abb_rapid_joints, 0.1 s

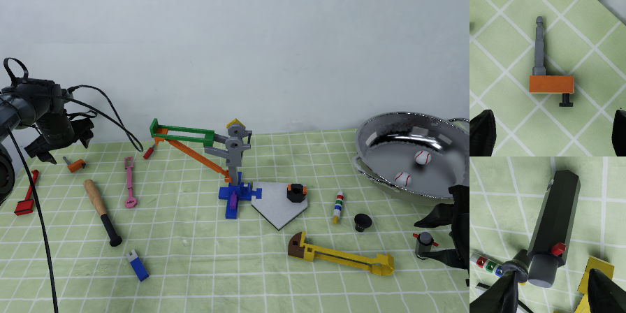R joints -16 77 -31 39 38 49, 257 -281 86, 38 30 -88, -93 13 -35, 41. L joints 11 132 -113 14 53 -39, 532 449 84, 32 30 -90, 69 -73 0, 71. Camera 13 14 547, 71 4 -70, 0 -100 -7
T_ROB_R: MoveAbsJ [-15.7,76.9,-31.4,39.4,38.1,49.1], vmax, fine, tool0;
T_ROB_R: g_MoveTo 40.9;
T_ROB_L: MoveAbsJ [11.3,132.2,-112.6,14.2,53.1,-39.4], vmax, fine, tool0;
T_ROB_L: g_MoveTo 70.9;

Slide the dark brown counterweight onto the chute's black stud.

T_ROB_R: MoveAbsJ [-14.8,80.9,-31.9,46.8,46.5,51.9], vmax, fine, tool0;
T_ROB_R: g_MoveTo 40.1;
T_ROB_L: g_MoveTo 72.3;
